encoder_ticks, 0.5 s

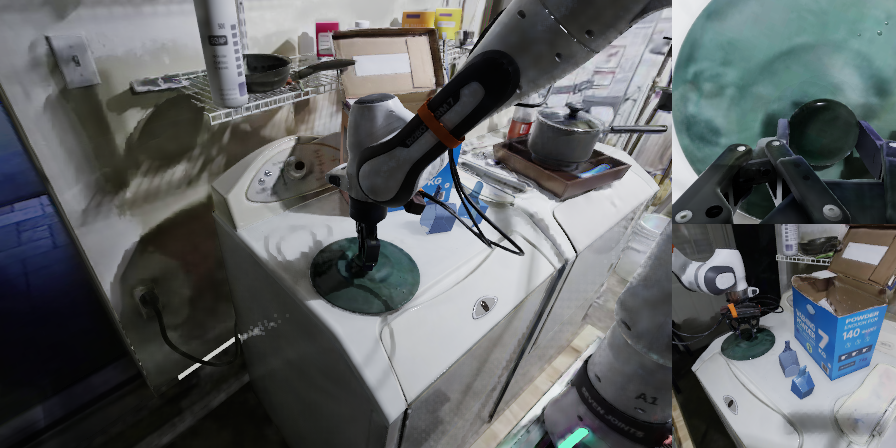R joints -5 3 18 -141 -4 143 -43, 463 110 38, -1 -1 -100, -87 50 0, 53. Camera 13 527 558, 66 -49 -57, -60 -80 1
1990,2080,2255,445,2008,3675,1554,53

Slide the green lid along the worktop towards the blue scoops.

1981,2069,2260,438,2026,3676,1525,13
